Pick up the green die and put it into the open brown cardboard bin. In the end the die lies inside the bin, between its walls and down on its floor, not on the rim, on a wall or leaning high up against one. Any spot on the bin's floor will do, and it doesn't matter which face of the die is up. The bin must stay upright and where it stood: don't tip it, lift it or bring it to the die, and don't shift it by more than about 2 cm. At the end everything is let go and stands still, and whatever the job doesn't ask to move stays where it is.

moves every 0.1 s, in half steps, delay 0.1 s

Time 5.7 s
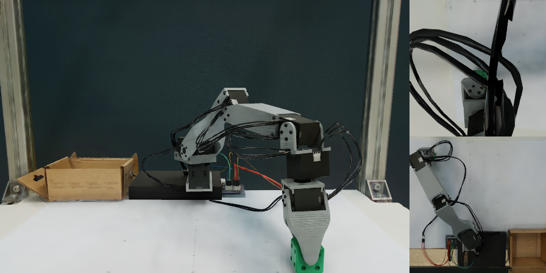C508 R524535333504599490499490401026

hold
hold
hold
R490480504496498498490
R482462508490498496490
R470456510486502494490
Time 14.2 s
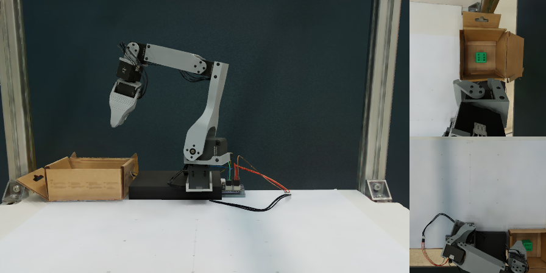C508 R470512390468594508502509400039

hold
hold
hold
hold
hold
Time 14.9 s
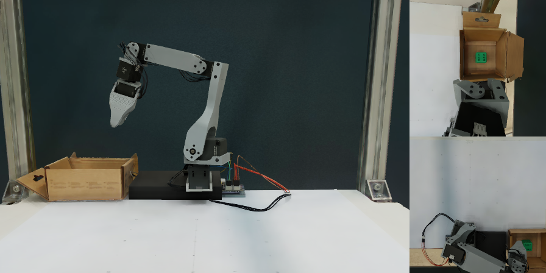C508 R470512390468594508501509400039

done
